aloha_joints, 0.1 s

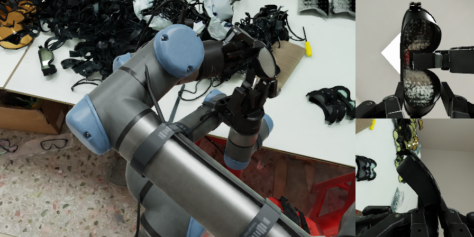R joints -36 -101 -74 -151 27 53, 548 -179 469, 49 -83 -25, 21 -17 96, 19. L joints -127 -156 -51 102 101 -110, 511 -195 441, 32 -1 95, -54 82 19, 49. Camera 74 -30 997, 48 2 -88, 6 -100 1
[-2.225, -2.727, -0.897, 1.777, 1.759, -1.920, 0.55, -0.626, -1.766, -1.298, -2.637, 0.479, 0.928, 0.22]

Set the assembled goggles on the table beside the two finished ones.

[-2.227, -2.730, -0.896, 1.779, 1.760, -1.918, 0.73, -0.626, -1.768, -1.297, -2.637, 0.480, 0.929, 0.00]
